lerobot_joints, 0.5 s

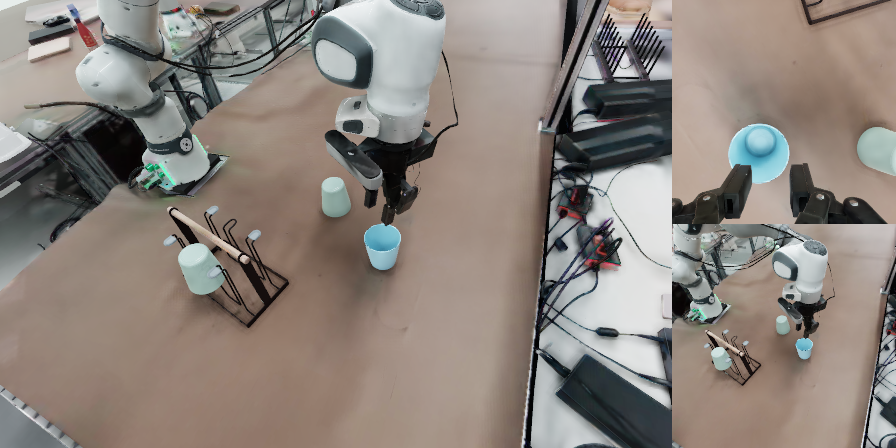R joints 8 37 -20 -83 9 110 108, 669 -96 156, -15 -3 -99, -86 50 11, 33. Camera 843 -533 648, -36 57 -74, 90 42 -12
{"j1.pos": 8.3, "j2.pos": 36.7, "j3.pos": -20.2, "j4.pos": -82.6, "j5.pos": 8.9, "j6.pos": 109.7, "j7.pos": 108.0, "grip.pos": 52}

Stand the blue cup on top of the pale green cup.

{"j1.pos": 1.2, "j2.pos": 45.6, "j3.pos": -17.5, "j4.pos": -70.8, "j5.pos": 14.8, "j6.pos": 108.0, "j7.pos": 103.0, "grip.pos": 53}
